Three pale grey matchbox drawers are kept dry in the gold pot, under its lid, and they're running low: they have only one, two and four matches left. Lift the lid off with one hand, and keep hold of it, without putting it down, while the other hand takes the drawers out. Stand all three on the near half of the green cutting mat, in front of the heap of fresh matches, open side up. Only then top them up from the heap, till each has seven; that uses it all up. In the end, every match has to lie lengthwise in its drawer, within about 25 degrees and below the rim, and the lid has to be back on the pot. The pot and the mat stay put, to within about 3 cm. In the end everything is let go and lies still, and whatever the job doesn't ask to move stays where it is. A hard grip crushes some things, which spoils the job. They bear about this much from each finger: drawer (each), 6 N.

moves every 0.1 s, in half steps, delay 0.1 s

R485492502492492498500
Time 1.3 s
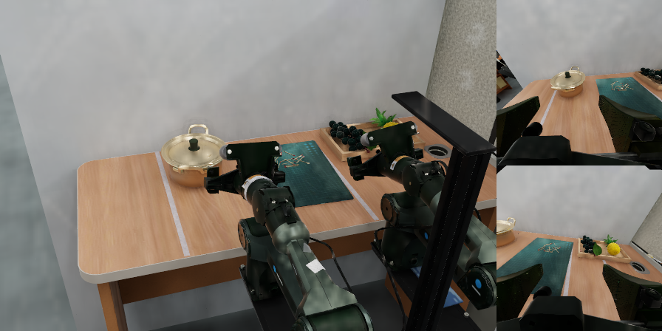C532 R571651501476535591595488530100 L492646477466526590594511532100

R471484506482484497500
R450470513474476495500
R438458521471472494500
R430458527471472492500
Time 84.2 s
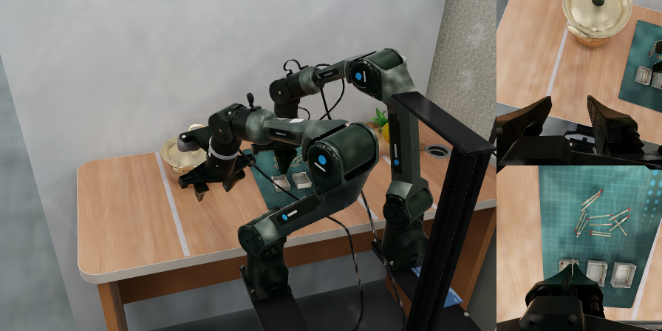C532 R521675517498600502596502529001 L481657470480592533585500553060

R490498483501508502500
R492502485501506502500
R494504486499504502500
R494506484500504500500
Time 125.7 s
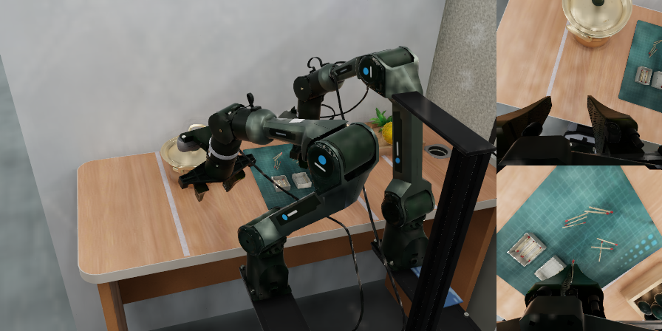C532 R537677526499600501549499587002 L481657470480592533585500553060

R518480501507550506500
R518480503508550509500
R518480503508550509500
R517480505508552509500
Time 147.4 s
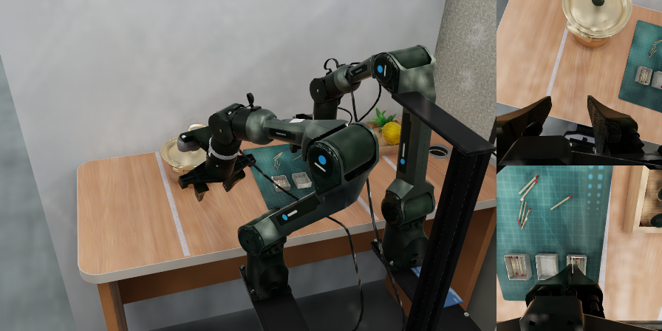C532 R546676520499600501597501526001 L481657470480592533585500553060

R500502494501506502500
R500502494499506502500
R499502496
hold
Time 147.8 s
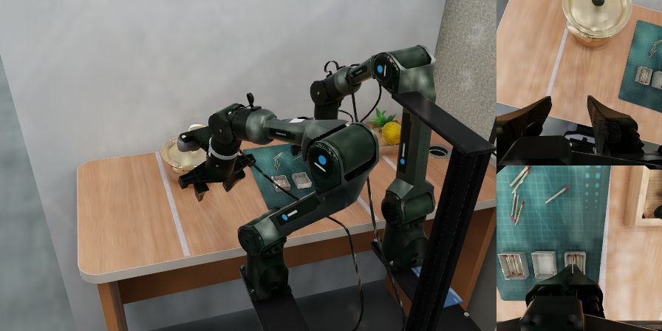C532 R547678519500600499597500524001 L481657470480592533585500553060

R496498501
R494496505
R494494505
R494494505
R494494505
R494494505
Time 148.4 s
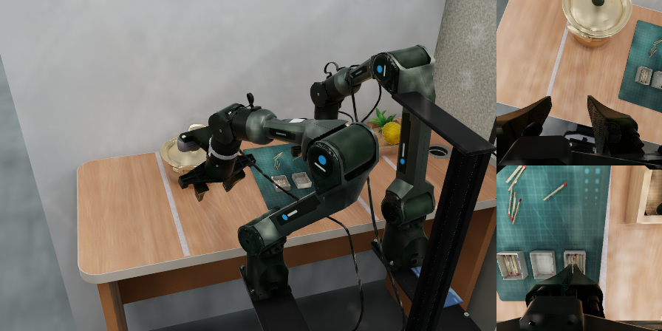C532 R547678518500600499597500523001 L481657470480592533585500553060

R497494503
R499494502
R499496502
hold
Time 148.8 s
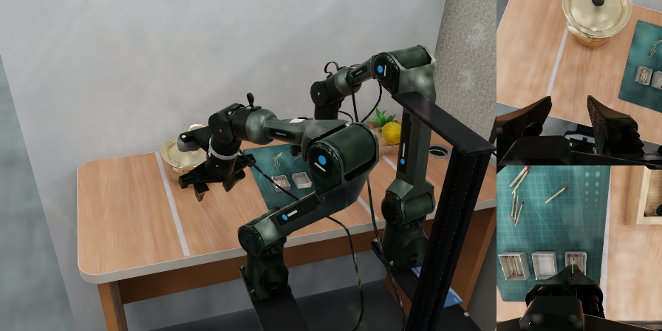C532 R547678519499600500597501523001 L481657470480592533585500553060

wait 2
R504508499497496497500
R506516500495494494500
R506516500495494494500
R504512499495496496500
R504508501
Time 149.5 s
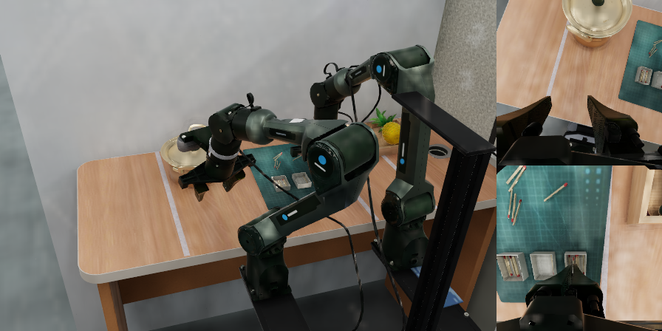C532 R547679518500600499597501523001 L481657470480592533585500553060

R504506501
R504504501499496498514
R504504501499496498507
R504502501
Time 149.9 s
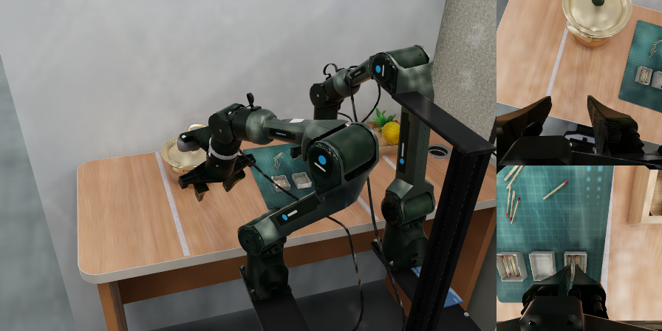C532 R547679518500600498597500524007 L481657470480592533585500553060

hold
hold
hold
hold
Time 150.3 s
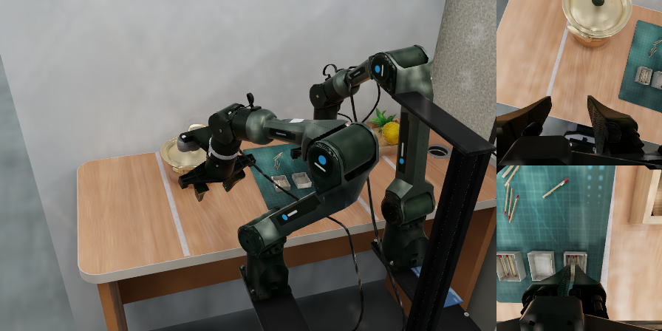C532 R547680518500600498597500525005 L481657470480592533585500553060

R499480502
R499460502
R495464511499514502500
R490476520501526502500
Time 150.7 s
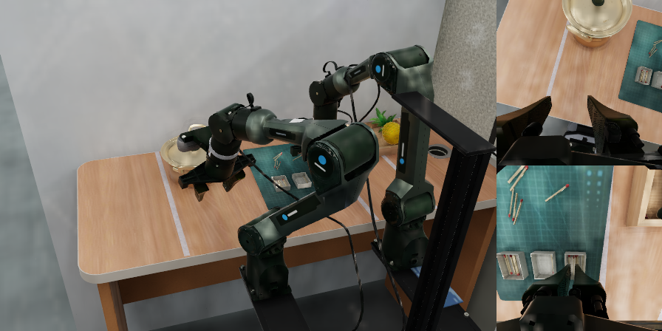C532 R547677519501600498597500525005 L481657470480592533585500553060

R485488529501538502500
R480496534499546504500
R479500536499548504506
R479500536499550504506
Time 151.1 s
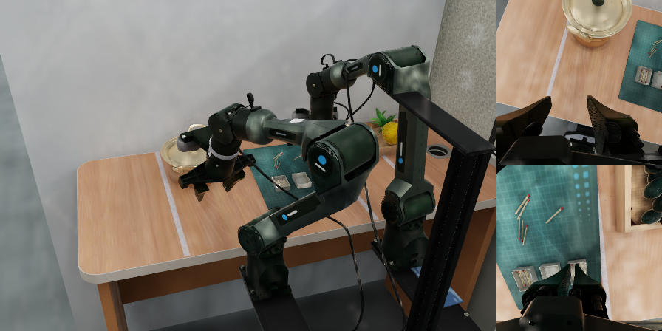C532 R544675525500600500600500508006 L481657470480592533585500553060

R477500535499550504500
R477498535499550504500
R477498535501550504500
R478498533500550506500
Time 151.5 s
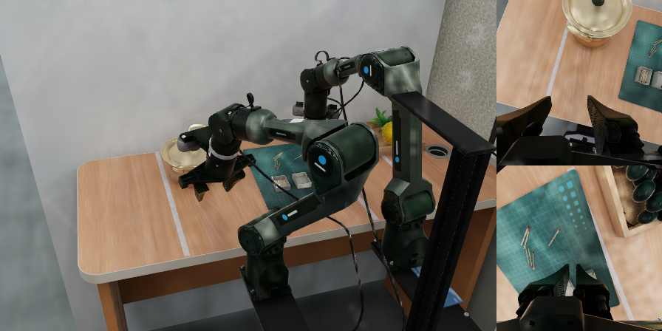C532 R541675532499600502598501482010 L481657470480592533585500553060

R478498533500550506500
R477498535498550506500
R477498535499550504500
R480500532499548504500
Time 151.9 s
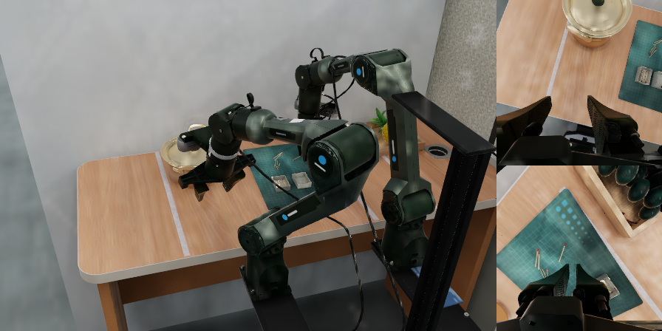C532 R537675539497600504590504457010 L481657470480592533585500553060

R486500519499536504500
R489500516499534504500
R490498514499534504500
R490498512498530501500
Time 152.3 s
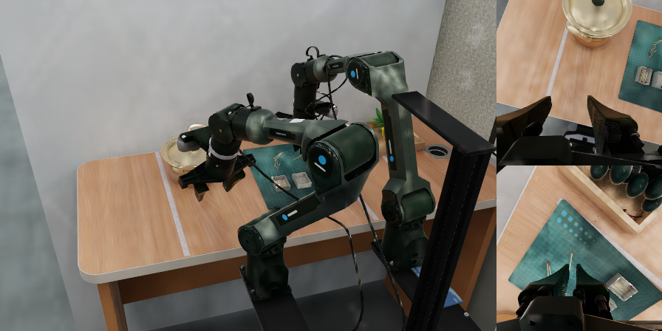C532 R535675544497600506580506440010 L481657470480592533585500553060

R494504507496520501500
R496510501494512500500
R496514499494508498500
R496516499494508498500
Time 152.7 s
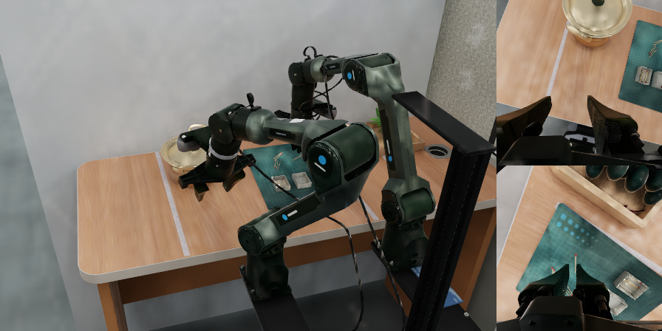C532 R534677546498600505574505433010 L481657470480592533585500553060

R496512499494506498500
R499506498496504499500
R499500496
R499498496
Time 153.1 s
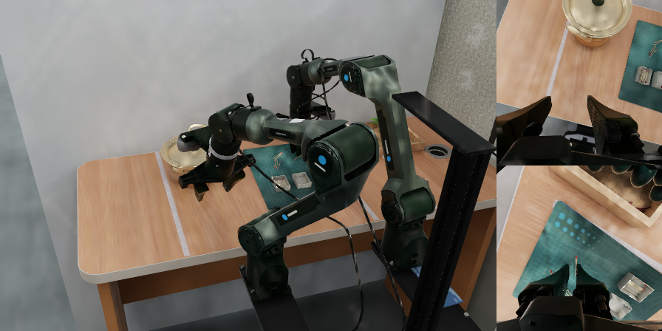C532 R534679546499600503573503432010 L481657470480592533585500553060

R499498496
R499498496
R499498496
hold
hold
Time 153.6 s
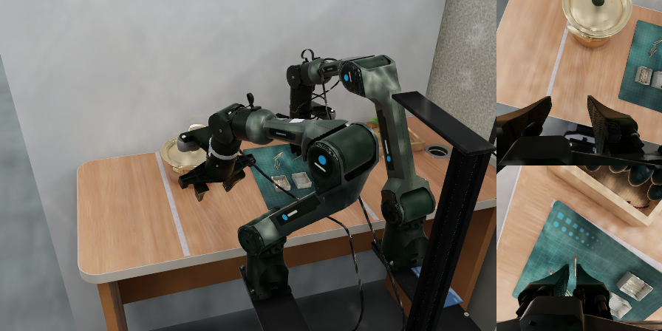C532 R534679546499600503572503431010 L481657470480592533585500553060

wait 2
R497516495496500499500
R497536489492498498500
R499532489492498498500
R498522493
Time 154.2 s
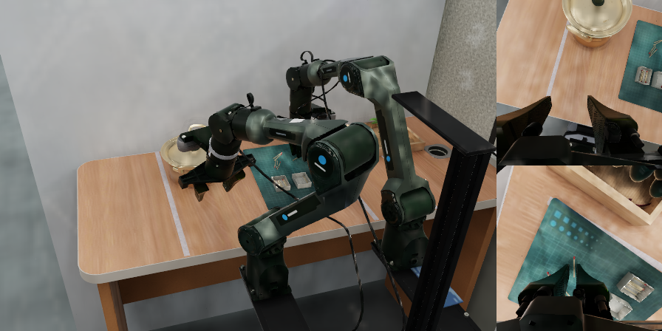C532 R534681545500600501572501430010 L481657470480592533585500553060

R499512496
R499510496
R499510496498498499490
R499510496498498499490
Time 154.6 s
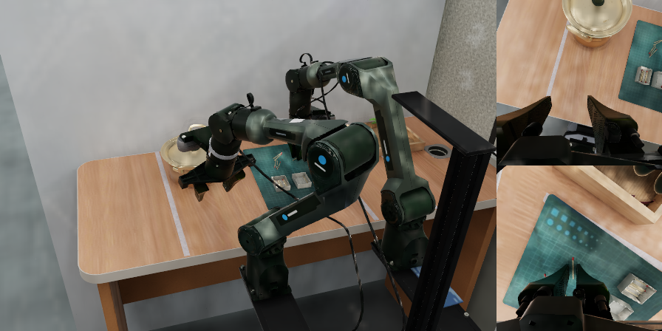C532 R534682545500600500572500430006 L481657470480592533585500553060

R499508498
R499508498
R499508498
R498488501503498503500
R496468505509500505500
R496456499511496505500
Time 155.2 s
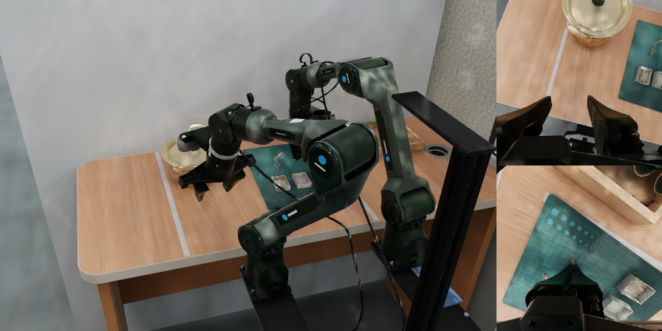C532 R534682545500600500572500431001 L481657470480592533585500553060

R495446494513494506500
R495454488513480506500
R495468480510466503500
R498480470508458500500
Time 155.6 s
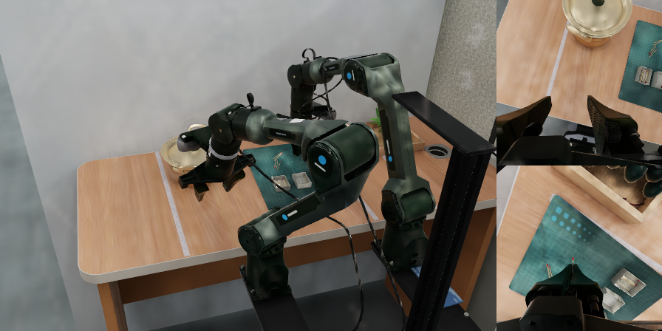C532 R534677543498600503577504436001 L481657470480592533585500553060

R498482464506454500500
R499482462506452500500
R499480462506452500500
R499482462508452500500
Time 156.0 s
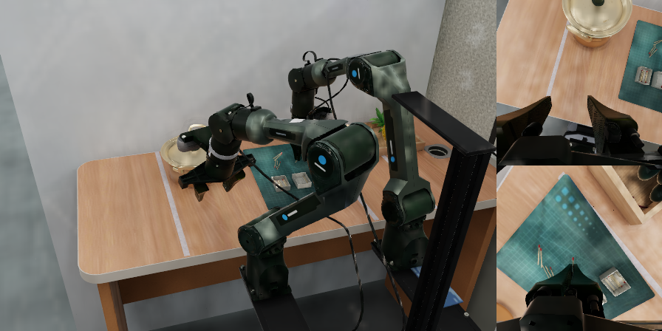C532 R534677535498600502590503457001 L481657470480592533585500553060

R499482460508452500500
R499482460508452500500
R500482463508452500500
R500482463508450500500
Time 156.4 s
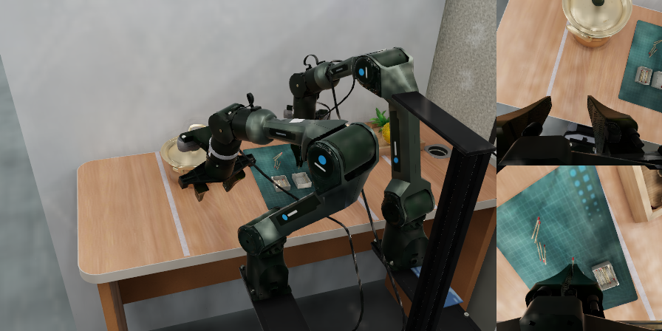C532 R534676527497600502598503483001 L481657470480592533585500553060

R500484465508452500500
R500484479506466500500
R499486483506468500500
R501486484508466500500
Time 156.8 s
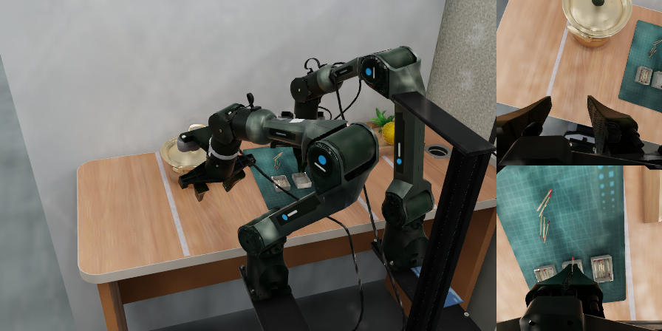C532 R534676520497600501600503506001 L481657470480592533585500553060

R501486488508472500500
R500490494506480500500
R501494498504490499500
R502498499502492499500
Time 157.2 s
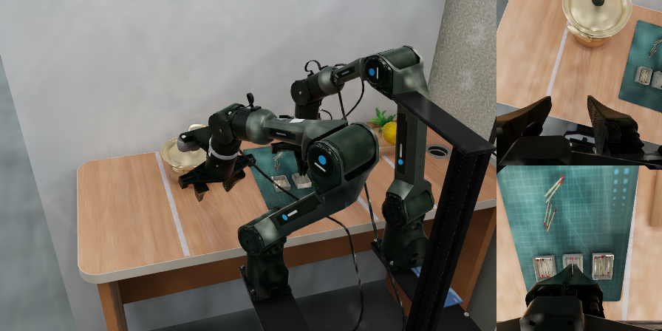C532 R534676517498600501598502520001 L481657470480592533585500553060

R503502497502494499500
R503504497501494498500
R502504499
hold
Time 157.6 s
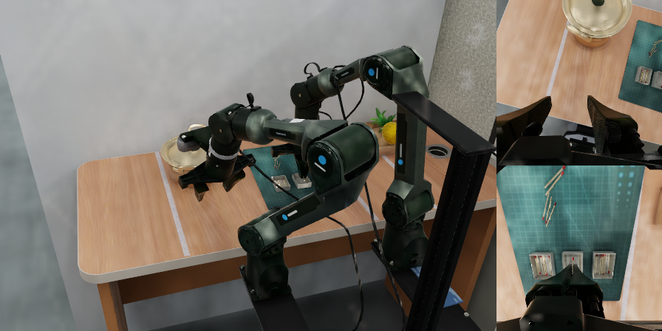C532 R534678516499600499597501522001 L481657470480592533585500553060

R501496504
R499494504
R498494506
R499494504
R501494504
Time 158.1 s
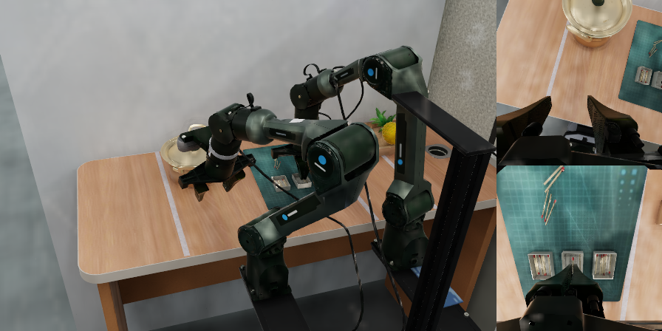C532 R534678515499600499597501523001 L481657470480592533585500553060

R501496502
R499496502
hold
hold
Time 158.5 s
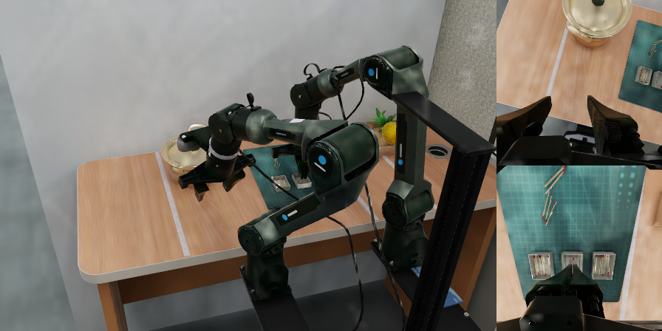C532 R535678516499600500597501524001 L481657470480592533585500553060

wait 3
R504508499497498497500
R509518498495498494500
R507516498495498494500
R504514499
R504510499
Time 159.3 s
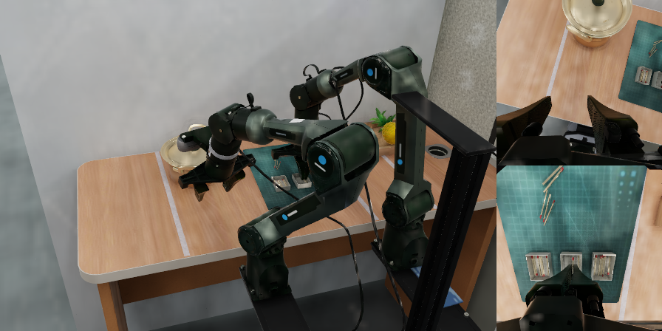C532 R535679516500600499597500524001 L481657470480592533585500553060

R502508499
R502506499498498499514
R502506499498498499507
R502504499
